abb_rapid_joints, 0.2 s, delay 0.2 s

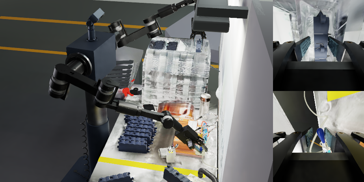R joints -22 94 -19 78 27 114, 800 -101 106, 62 27 -73, -77 5 -64, 34. L joints -27 52 -23 105 -109 100, 585 662 468, 7 15 -99, 98 16 9, 49. Torso joints 332. Base. Head 8 45. Camera 992 -1754 1425, -30 82 -49, 94 35 0
T_ROB_R: MoveAbsJ [-21.8,94.2,-19.3,78.3,27.4,114.2], vmax, fine, tool0;
T_ROB_R: g_MoveTo 33.7;
T_ROB_L: MoveAbsJ [-26.8,52.0,-22.7,105.2,-109.3,100.3], vmax, fine, tool0;
T_ROB_L: g_MoveTo 48.7;
Set_torso [331.9];
Set_base [0.0,0.0,0.0];
Set_head [7.9,44.9];

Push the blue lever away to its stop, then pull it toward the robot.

T_ROB_R: MoveAbsJ [-20.9,93.9,-19.6,82.9,32.1,111.6], vmax, fine, tool0;
T_ROB_R: g_MoveTo 34.0;
T_ROB_L: MoveAbsJ [-28.0,51.6,-25.1,104.7,-109.8,98.6], vmax, fine, tool0;
T_ROB_L: g_MoveTo 50.1;
Set_base [0.0,0.1,0.0];
Set_head [7.9,44.8];
